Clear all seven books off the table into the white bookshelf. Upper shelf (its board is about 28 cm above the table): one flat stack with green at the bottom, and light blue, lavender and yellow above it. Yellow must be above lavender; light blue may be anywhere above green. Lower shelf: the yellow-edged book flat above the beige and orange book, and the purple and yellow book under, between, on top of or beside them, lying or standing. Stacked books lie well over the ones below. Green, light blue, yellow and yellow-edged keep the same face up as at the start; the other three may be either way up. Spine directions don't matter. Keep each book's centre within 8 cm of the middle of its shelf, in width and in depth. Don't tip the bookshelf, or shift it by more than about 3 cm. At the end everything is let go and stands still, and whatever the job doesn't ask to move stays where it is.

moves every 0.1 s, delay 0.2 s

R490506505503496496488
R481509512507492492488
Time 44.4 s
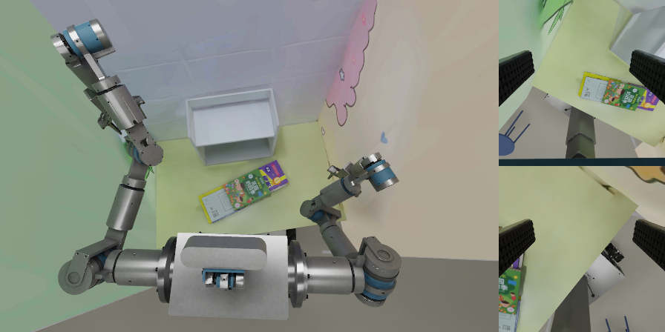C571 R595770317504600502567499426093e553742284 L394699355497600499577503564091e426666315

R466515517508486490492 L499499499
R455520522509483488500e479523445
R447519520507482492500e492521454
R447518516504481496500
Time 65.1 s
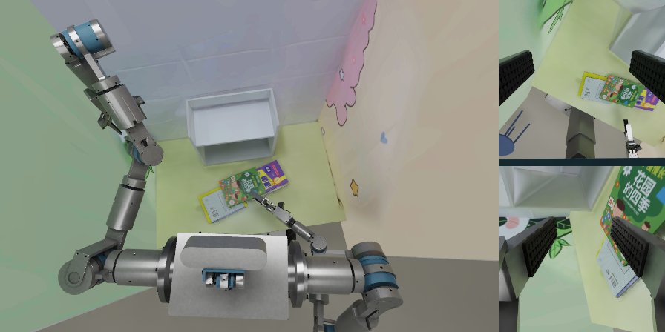C571 R500793316429540558542590488071e559748188 L394699355497600500577502564091e426666315

R480518532506484474500
R480519533504484474500e495523574
R481521533502485473500e494516580
R482521534502485472500
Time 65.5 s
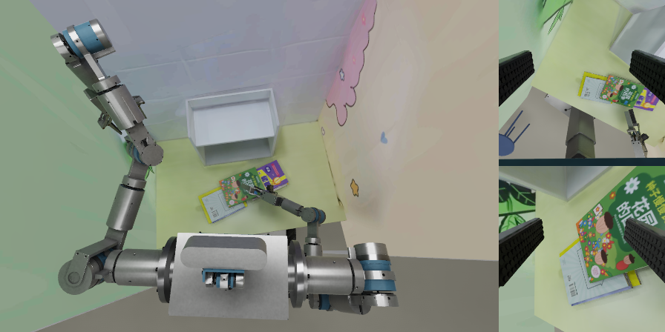C571 R491802329437565543573568507079e559760215 L394699355497600500577502564091e426666315

R482520533501486473500
R482518532499487473500
R483518531498488472500e476473582
R484517531498490473500e474463578
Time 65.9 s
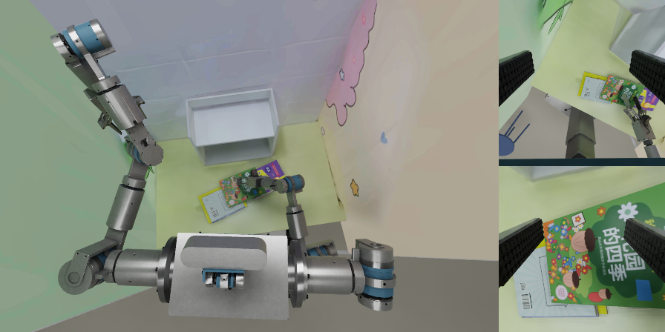C571 R484813342461587529591533524079e552758249 L394699355497600500577502564091e426666315

R487516530498491474500
R490516523499494484500
R491516519501497494500
R496512509
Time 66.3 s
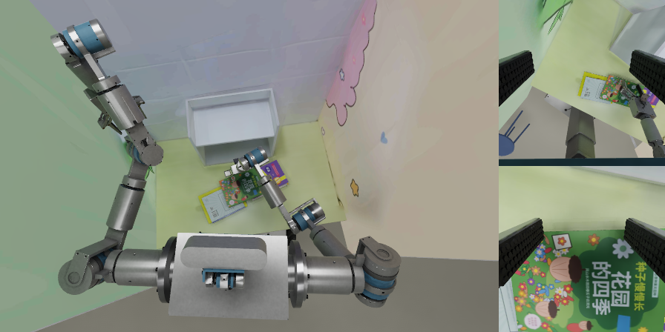C571 R477820353489597522593502536079e541744275 L394699355497600500577502564091e426666315

R500501504
hold
hold
hold
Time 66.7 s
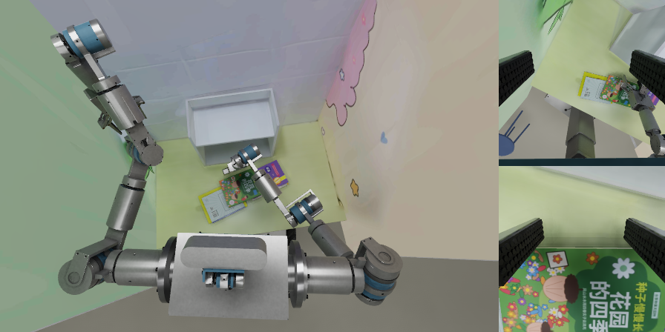C571 R478824355492597522593500536079e539740280 L394699355497600500577502564091e426666315

R500507499
R500514499
R500514500
R500511500
R503506491498500500500
R507501483497500499500e511509499
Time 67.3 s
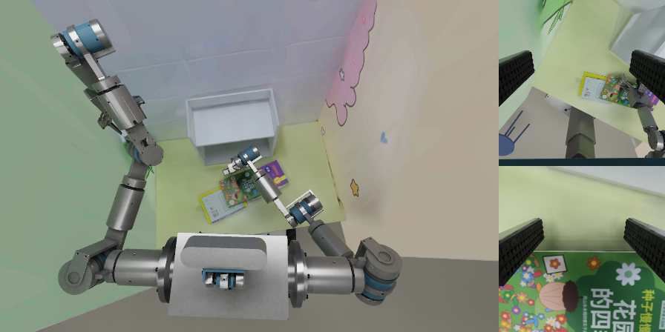C571 R478829356491597522593500536079e540741279 L394699355497600500577502564091e426666315

R509501480497500499500e513510499
R510502479497500498500
R510502478496500498500
R510501478496500499500
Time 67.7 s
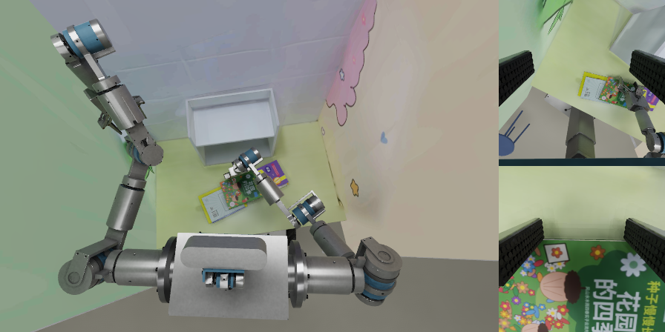C571 R480830348493598518593500536079e543744278 L394699355497600500577502564091e426666315

R509501480497500499500
R508501481497500498500e511507499
R503495494e507499509
R498490507
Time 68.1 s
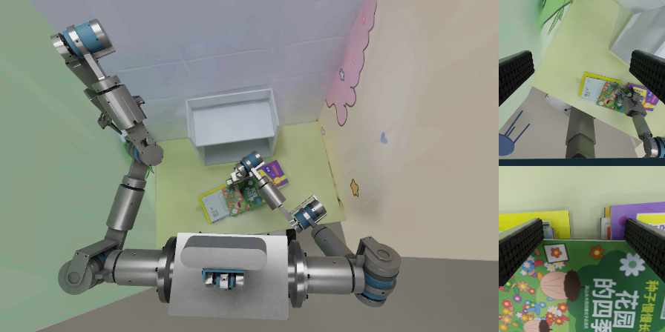C571 R483830338495599512593501536079e545746276 L394699355497600500577502564091e426666315

R499471504501501502500
R502454497501502503500
R516451487494505506461
R526450480489507509461e525504511
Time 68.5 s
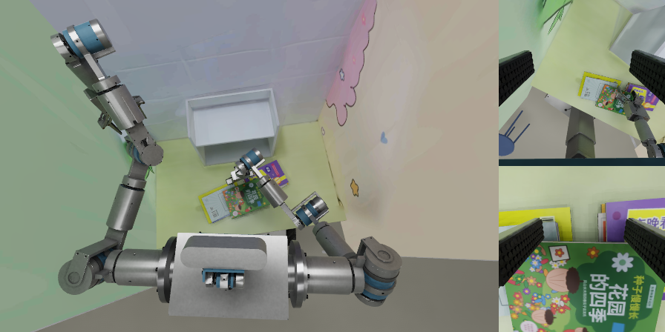C571 R484818339493599513594502535079e549746279 L394699355497600500577502564091e426666315

R530451477485509511474e528503511
R530453474483510513493
R527459474481511517500
R524465472480512520500
